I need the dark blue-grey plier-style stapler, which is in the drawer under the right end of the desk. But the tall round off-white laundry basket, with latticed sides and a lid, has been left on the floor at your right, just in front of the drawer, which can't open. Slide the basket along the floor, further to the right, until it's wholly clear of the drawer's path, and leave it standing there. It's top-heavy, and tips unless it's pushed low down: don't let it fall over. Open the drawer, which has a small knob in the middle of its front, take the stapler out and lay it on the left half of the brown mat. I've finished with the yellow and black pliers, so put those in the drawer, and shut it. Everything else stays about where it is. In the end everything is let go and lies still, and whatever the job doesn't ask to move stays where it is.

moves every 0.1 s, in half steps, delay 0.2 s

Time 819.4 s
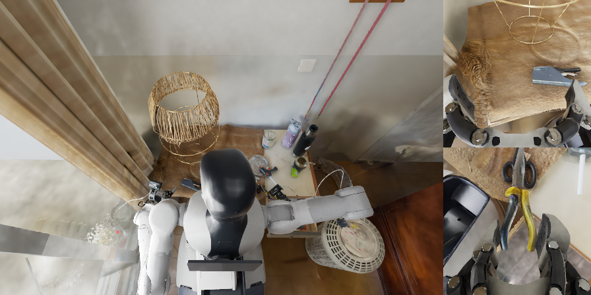C559 R574817346457574551579503562049e619694304 L412797366527529592596500471126e423754239

R545512466497506496490
R555512463500506498490
R567518453497508496490
R545514466498506498490
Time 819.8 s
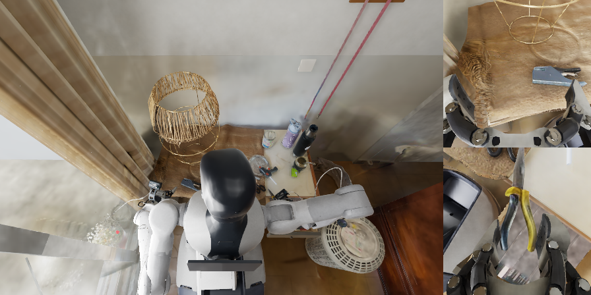C559 R584819340463576553582500557049e618693305 L412797366527529592596500471126e423754239

R545516464498506498490
R552518461498506500490
R563522453496506499490
R556536459498506498490
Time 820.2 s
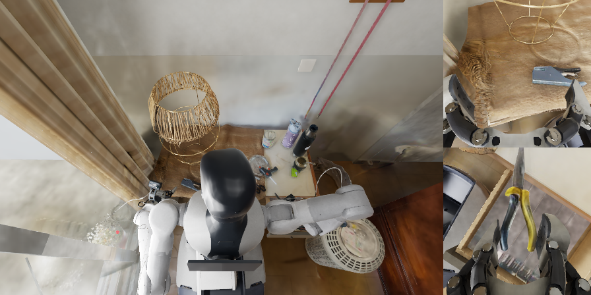C559 R593822333465576555584500554049e619695304 L412797366527529592596500471126e423754239

R551548461
R534540472498504500490
R525544482
R516556489
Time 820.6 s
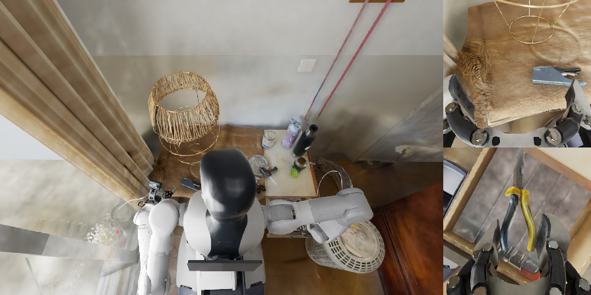C559 R602828327467576555586500551049e622701304 L412797366527529592596500471126e423754239

R513556492
R509546494
R508532497
R506526499
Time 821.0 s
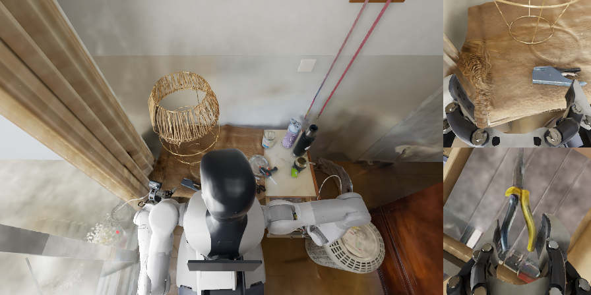C559 R606838324467577555586501550049e626712302 L412797366527529592596500471126e423754239

R506514499500500498520
R504504499500500498520
R504500499500502498518
R508502499500502498505
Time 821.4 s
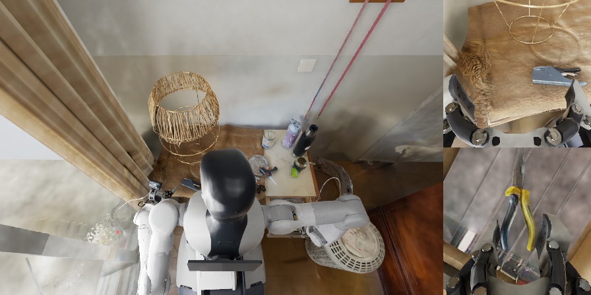C559 R606842324467577555586501550057e627716301 L412797366527529592596500471126e423754239

R508502499
R508502497
R508502497
R511476492
R512450488
R516440475
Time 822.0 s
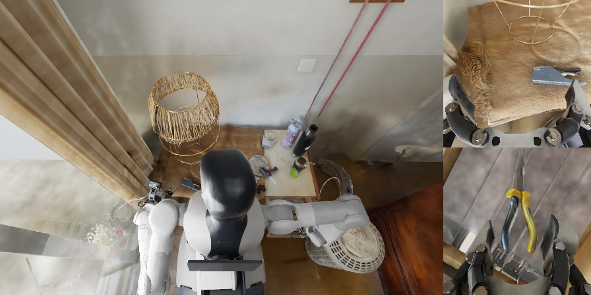C559 R606842324468577556587500550067e627715301 L412797366527529592596500471126e423754239

R517444465
R512468472
R504490487
R497500496
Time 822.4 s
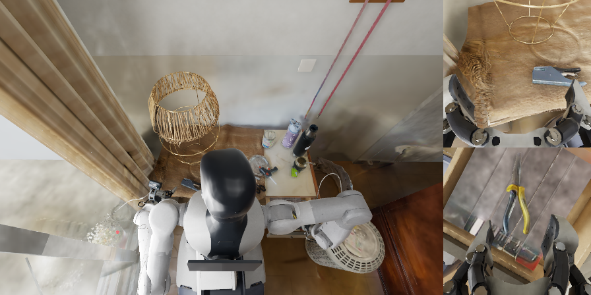C559 R609831320468577556587499550068e624707303 L412797366527529592596500471126e423754239

hold
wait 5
R501498469500504500484
R505498441498510500484
R507502420496512499489
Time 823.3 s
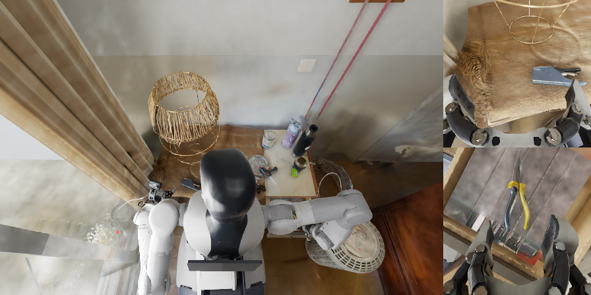C559 R609830319468577556587500550065e624706303 L412797366527529592596500471126e423754239

R506502448496508499500
R504502449496508499483
R506500438498510498483
R505502420496512499489
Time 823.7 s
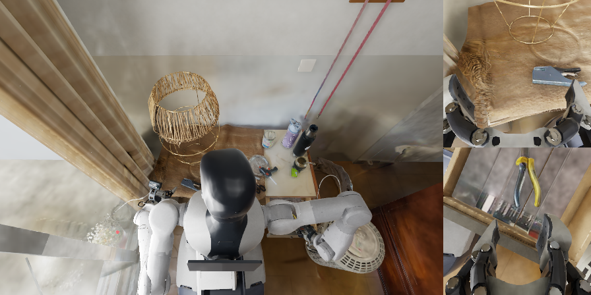C559 R610830307472577557590500544050e625709302 L412797366527529592596500471126e423754239

R506502448498508498500
R504512451498508498484
R507522440498512498484
R504524435496512501489
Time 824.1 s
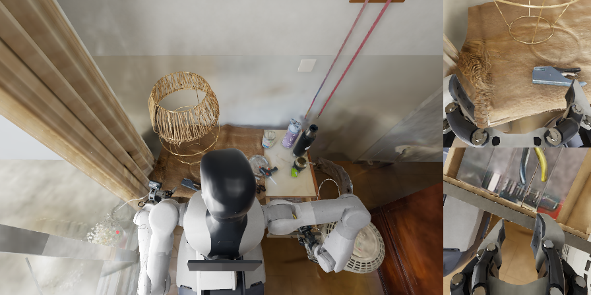C559 R610830296476578557592500538036e626714301 L412797366527529592596500471126e423754239

R504544461498510500500
R504564485498508498500
R498572500500508500500
R502550526
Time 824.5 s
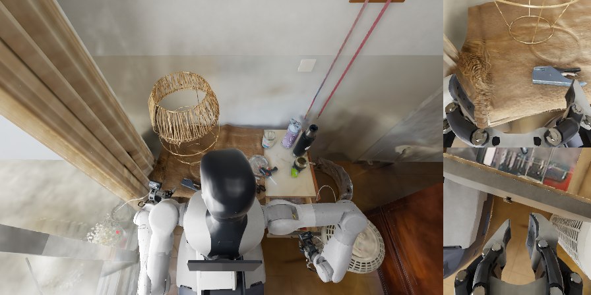C559 R611837286482579558596500529021e628725298 L412797366527529592596500471126e423754239

R501530546502502500500
R505510568
R503502579
R503498593
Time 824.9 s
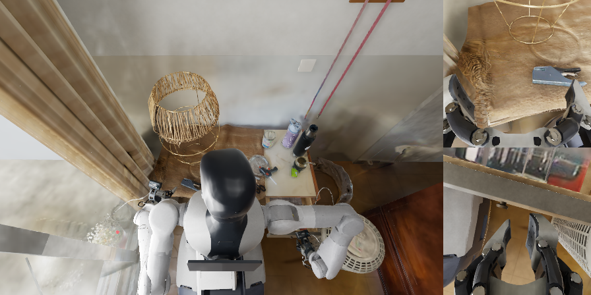C559 R611846290484580558596500526020e628730297 L412797366527529592596500471126e423754239

R503498595
R502496577
R502496577
R503496581
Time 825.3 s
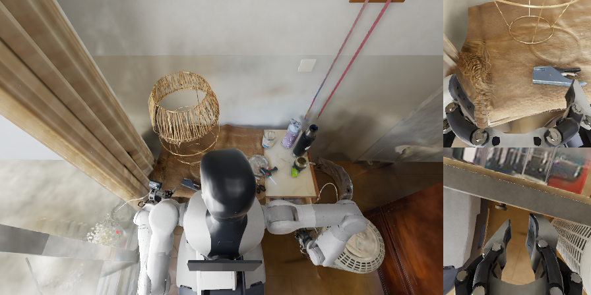C559 R612847304484580558597500526020e628724298 L412797366527529592596500471126e423754239

R503496579
R501494581
R501496583
R503494579
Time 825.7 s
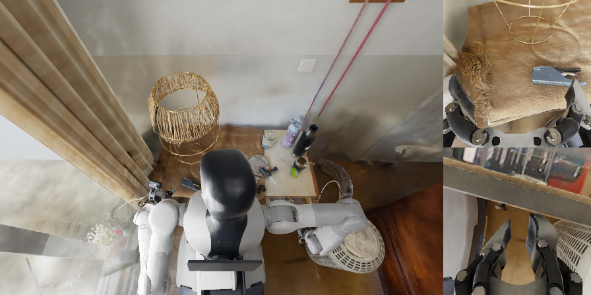C559 R612847317484580558596500526020e628720298 L412797366527529592596500471126e423754239

R503494583
R503496579
R502494577
R502492552
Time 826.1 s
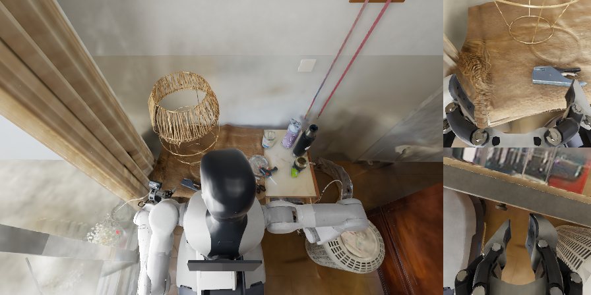C559 R612847330484580557597501526020e627718298 L412797366527529592596500471126e423754239

R503494542
R504496536
R502496540
R502494538
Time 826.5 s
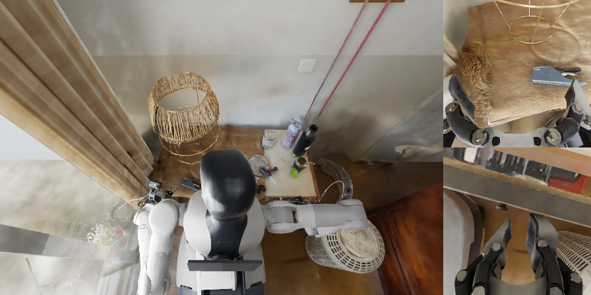C559 R612847338484580558596500526020e627718298 L412797366527529592596500471126e423754239

R503496534
R502496528
R502496526
R502496524
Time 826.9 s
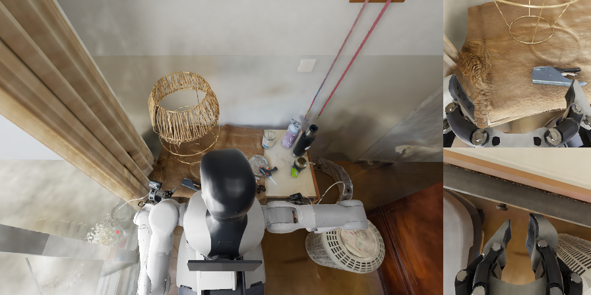C559 R612847343484580558596500526020e627718298 L412797366527529592596500471126e423754239

R502496526
R502496524
R503496520
R503494520
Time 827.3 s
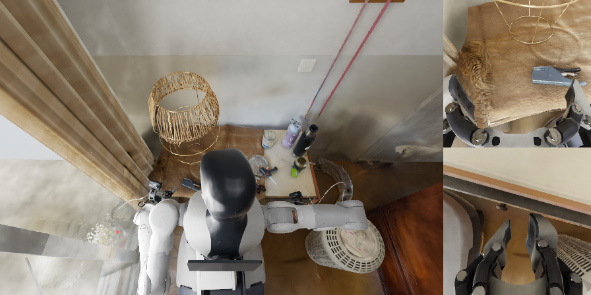C559 R612847345484580558596500526020e627718298 L412797366527529592596500471126e423754239

R501494518
R501492518
R501492520
R503494520
R503494518
R501492518
R501492520
R503492520
R503492518
R501492518
R501492520
R502470489504502499521
R502448459504502499521
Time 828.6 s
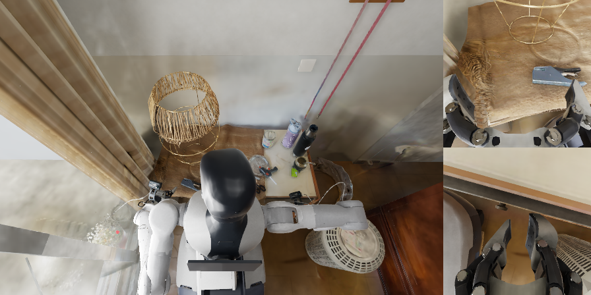C559 R612847345484580557596501526020e627718298 L412797366527529592596500471126e423754239

R503442433502500500534
R499448419498500500523
R502470449498500498513
R501490480
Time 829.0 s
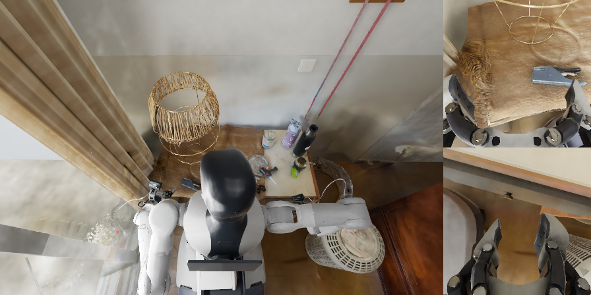C559 R612838337484578560597500526052e626710298 L412797366527529592596500471126e423754239

hold
hold
hold
hold
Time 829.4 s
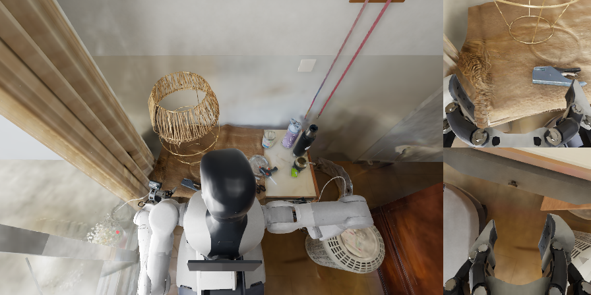C559 R612835333484579559597500526059e624706298 L412797366527529592596500471126e423754239

hold
hold
hold
hold
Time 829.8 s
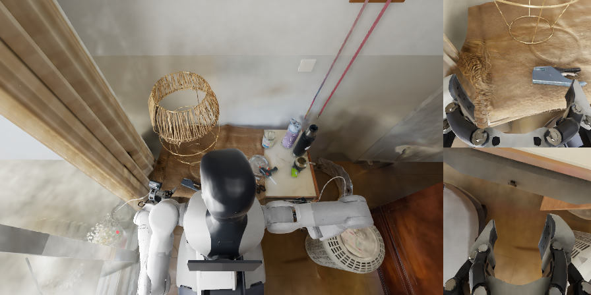C559 R612835333484579559597500526059e624706298 L412797366527529592596500471126e423754239

hold
hold
hold
hold
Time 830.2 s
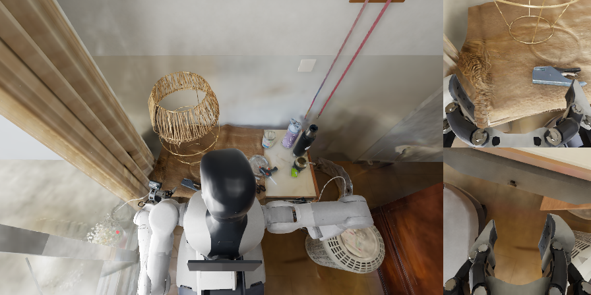C559 R612835333484579559597500526059e624706298 L412797366527529592596500471126e423754239

hold
hold
hold
hold
